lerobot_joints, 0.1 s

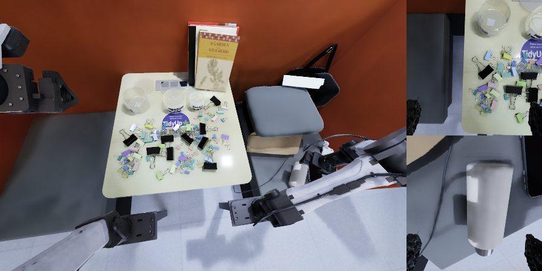R joints -70 140 81 -29 -2 -34, 142 -610 155, 3 -1 -100, -59 -80 -1, 94. L joints 13 76 99 -84 7 12, 272 272 602, 48 -1 -88, -2 -100 0, 94. Camera 50 0 851, 41 -11 -90, -13 -99 6
{"right_j1.pos": -70.1, "right_j2.pos": 140.3, "right_j3.pos": 81.1, "right_j4.pos": -29.1, "right_j5.pos": -1.8, "right_j6.pos": -34.0, "right_grip.pos": 100, "left_j1.pos": 12.5, "left_j2.pos": 76.3, "left_j3.pos": 98.6, "left_j4.pos": -84.2, "left_j5.pos": 6.6, "left_j6.pos": 11.5, "left_grip.pos": 100}

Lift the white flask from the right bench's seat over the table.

{"right_j1.pos": -72.2, "right_j2.pos": 149.7, "right_j3.pos": 90.1, "right_j4.pos": -30.1, "right_j5.pos": -0.9, "right_j6.pos": -35.6, "right_grip.pos": 100, "left_j1.pos": 12.5, "left_j2.pos": 76.3, "left_j3.pos": 98.6, "left_j4.pos": -84.2, "left_j5.pos": 6.6, "left_j6.pos": 11.5, "left_grip.pos": 100}
